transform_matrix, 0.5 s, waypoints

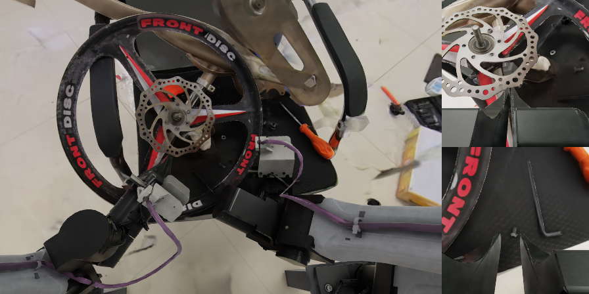R 224 -149 504, 82 -22 -53, -14 -97 20, 22. L 250 66 584, 81 -59 -5, -53 -68 -51, 2. Camera 57 3 1044, 42 -8 -90, -9 -99 5
right matrix: 0.560 -0.137 0.817 0.224 0.089 -0.971 -0.224 -0.149 0.824 0.198 -0.531 0.504; gripper: 0.022
left matrix: -0.262 -0.528 0.808 0.250 -0.436 -0.682 -0.587 0.066 0.861 -0.506 -0.052 0.584; gripper: 0.002

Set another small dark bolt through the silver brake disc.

right matrix: 0.307 -0.315 0.898 0.227 -0.061 -0.948 -0.312 -0.158 0.950 0.041 -0.310 0.502
left matrix: -0.262 -0.529 0.807 0.250 -0.436 -0.682 -0.588 0.066 0.861 -0.506 -0.052 0.584
